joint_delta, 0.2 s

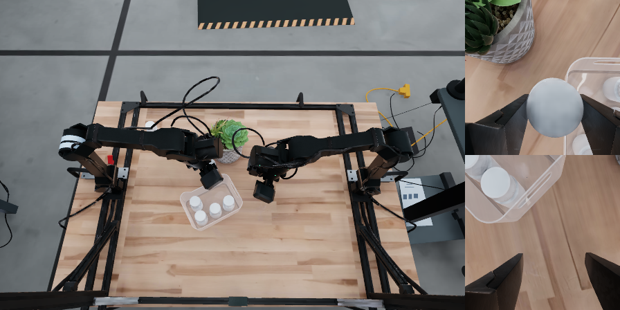R joints 1 100 78 -49 -2 18, -15 -71 134, -4 37 -93, 95 -26 -15, 47. L joints 3 96 79 -55 -9 -27, 33 98 161, 19 -32 -93, -86 -50 0, 37. Camera -339 25 1046, 42 -1 -91, 1 -100 1

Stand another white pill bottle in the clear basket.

R497487491495504521499 L483517519497498491489
